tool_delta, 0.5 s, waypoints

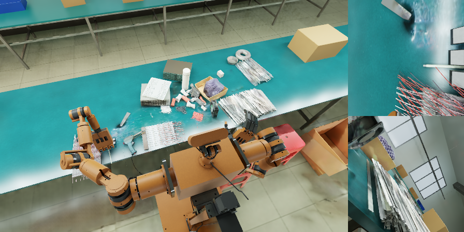R 465 1137 712, -27 35 90, -96 1 -29, 114, tips -129 -30 147, -227 -162 111, -203 -195 109, -176 -221 95. L -566 1173 613, -45 32 83, 73 67 14, 93, tips -133 47 138, -184 152 124, -160 182 123, -132 206 111. Camera 1281, 1 83 56, 100 -1 0

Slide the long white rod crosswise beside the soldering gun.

R500500500500500500500m500500500 L498502501500500500499t500499500i500500500m500500500r500500500
